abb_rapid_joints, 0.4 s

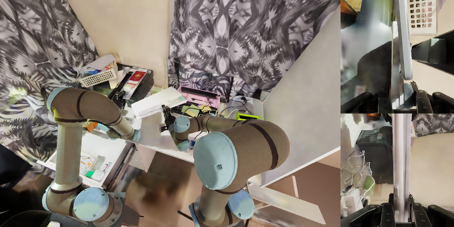R joints 107 -79 124 -42 85 -90, 544 22 192, 93 37 -7, 7 3 100, 23. L joints 79 -45 120 -249 -88 87, 693 312 174, 98 -16 -9, 10 5 99, 35. Camera -100 -9 919, 63 -1 -77, -1 -100 1
T_ROB_R: MoveAbsJ [106.5,-78.7,124.3,-41.5,84.7,-89.7], vmax, fine, tool0;
T_ROB_R: g_MoveTo 23.5;
T_ROB_L: MoveAbsJ [78.8,-45.1,119.6,-249.4,-88.2,86.8], vmax, fine, tool0;
T_ROB_L: g_MoveTo 35.0;

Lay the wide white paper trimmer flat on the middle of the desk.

T_ROB_R: MoveAbsJ [106.5,-78.7,124.4,-41.6,84.7,-89.7], vmax, fine, tool0;
T_ROB_R: g_MoveTo 0.0;
T_ROB_L: MoveAbsJ [78.8,-45.2,119.7,-249.4,-88.2,86.7], vmax, fine, tool0;
T_ROB_L: g_MoveTo 60.3;
